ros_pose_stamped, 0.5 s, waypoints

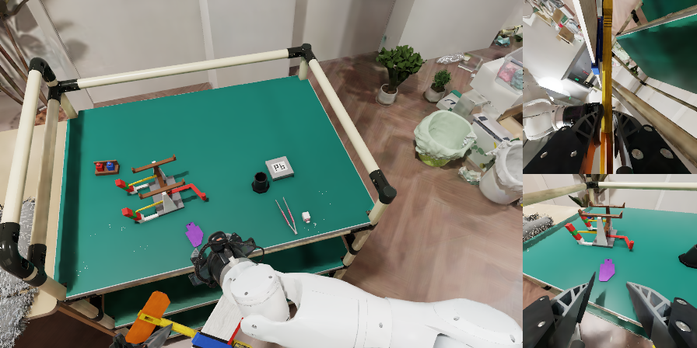R 511 47 54, 74 30 -61, 36 -93 -3, 57. L 372 167 3, 48 -88 -3, 71 41 -58, 15. Camera 183 14 767, 56 -15 -82, -24 -97 1
right_pose: {position: {x: 0.5108, y: 0.0475, z: 0.0537}, orientation: {x: -0.883, y: -0.156, z: -0.433, w: 0.092}}
right_gripper: {position: 0.0567}
left_pose: {position: {x: 0.3722, y: 0.1665, z: 0.0025}, orientation: {x: 0.160, y: 0.699, z: -0.521, w: 0.463}}
left_gripper: {position: 0.0152}

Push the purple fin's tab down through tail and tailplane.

right_pose: {position: {x: 0.5103, y: 0.0538, z: 0.0457}, orientation: {x: -0.883, y: -0.161, z: -0.433, w: 0.080}}
right_gripper: {position: 0.0576}
left_pose: {position: {x: 0.3723, y: 0.1668, z: 0.0022}, orientation: {x: 0.160, y: 0.699, z: -0.521, w: 0.463}}
left_gripper: {position: 0.0000}
